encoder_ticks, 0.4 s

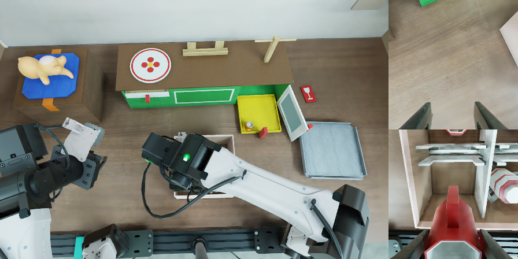R joints 61 100 87 -76 0 61, 158 30 165, 0 1 -100, 0 -100 -1, 38. L joints 19 57 62 -72 20 39, 212 262 231, 46 -20 -87, -40 -92 0, 34. Camera 68 28 791, 35 -1 -94, -3 -100 0
2737,3184,3035,1180,2051,2740,38,2259,2694,2749,1228,2281,2495,34

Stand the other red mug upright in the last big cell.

2736,3188,2992,1227,2057,2739,33,2259,2694,2749,1227,2281,2495,34
